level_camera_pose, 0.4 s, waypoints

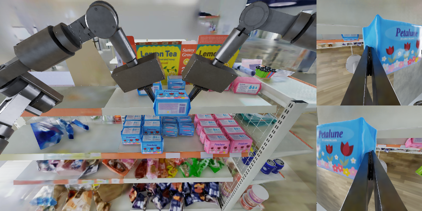R 128 275 464, -36 91 22, 93 35 9, 0. L -19 272 467, 37 90 22, 93 -36 -7, 0. Base. Head 0 33. Camera 733, 0 55 84, 100 0 0
R532569366464591522593535509000 L495568367537590522593464493000 B500500500 E500500

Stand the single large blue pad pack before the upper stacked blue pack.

B482509500
